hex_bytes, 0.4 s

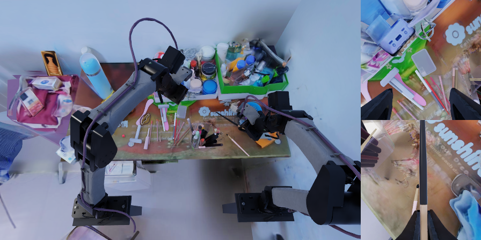R 249 749 309, -44 86 25, 63 9 77, 7. L -15 679 423, 26 93 27, 79 -4 -61, 53. Camera 854, 0 91 42, 100 0 0

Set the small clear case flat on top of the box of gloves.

5EE7198807768438B0FFF7DC8959778F07C367363C
